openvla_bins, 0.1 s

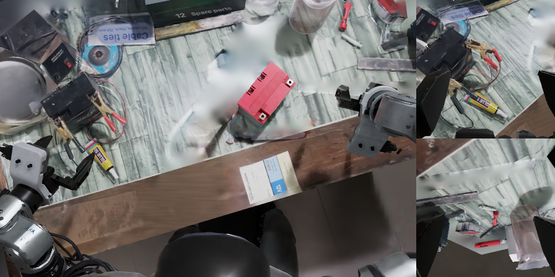R 285 -76 702, 10 -24 97, -96 -27 4, 81. L -248 19 686, 36 -66 66, 92 36 -14, 82. Camera 864, -5 -13 -99

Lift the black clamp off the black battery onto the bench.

131 129 127 128 127 126 254 128 128 128 128 128 128 255
